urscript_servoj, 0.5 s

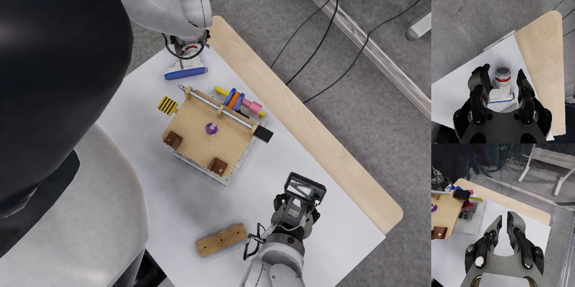R joints -23 -13 -23 -125 -18 32 -15, 373 -202 249, 80 38 -47, 43 -90 -1, 10. L joints 18 -70 31 -43 -97 42 8, 472 303 31, 11 19 -98, 88 -47 1, 53. Camera 142 -192 1115, 17 20 -96, 76 -65 0
servoj([-0.4095, -0.2260, -0.3931, -2.1830, -0.3207, 0.5503, -0.2617]) # right
rq_move(235) # right
servoj([0.3202, -1.2251, 0.5348, -0.7553, -1.6873, 0.7355, 0.1425]) # left
rq_move(143) # left

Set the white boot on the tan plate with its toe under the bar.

rq_move(238) # right
servoj([0.3533, -1.2582, 0.5442, -0.6891, -1.6739, 0.7165, 0.1220]) # left
rq_move(255) # left
